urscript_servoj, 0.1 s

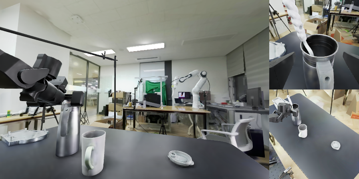R joints 21 82 49 14 -12 -4, 403 194 232, 79 53 -32, 56 -83 0, 85. Camera 108 -278 263, 91 41 8, 41 -91 1
servoj([0.3712, 1.4326, 0.8551, 0.2470, -0.2054, -0.0718])
rq_move(2)

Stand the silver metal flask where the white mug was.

servoj([0.3758, 1.4561, 0.8575, 0.2662, -0.1950, -0.0721])
rq_move(1)
